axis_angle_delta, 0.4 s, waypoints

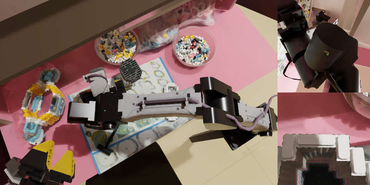R 368 87 69, 70 -17 -69, -20 -98 4, 87. L 220 253 219, 68 -70 -19, 26 -1 97, 93. Camera 123 84 728, 25 -14 -96, -50 -87 0

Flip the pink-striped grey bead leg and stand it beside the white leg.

right position: -1.2 1.0 3.9; rotation: 0.97 -0.18 -0.13 1.5; gripper: 8.7
left position: 0.0 0.0 0.0; rotation: -0.67 0.16 -0.72 0.3; gripper: 9.4
